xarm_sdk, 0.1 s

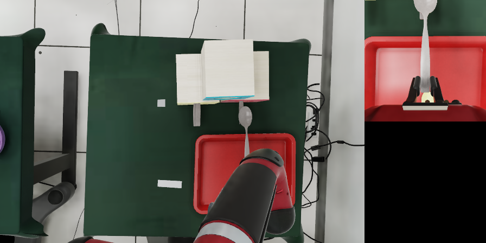R 512 -182 103, 28 0 -96, 0 -100 0, 15. Camera 666 35 1050, -2 -1 -100, -1 -100 1
arm.set_servo_cartesian([512.3, -181.5, 103.3, -179.9, -16.0, 0.3])
arm.set_gripper_position(286)

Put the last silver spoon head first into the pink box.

arm.set_servo_cartesian([513.5, -180.3, 104.7, -180.0, -16.0, 0.6])
arm.set_gripper_position(0)
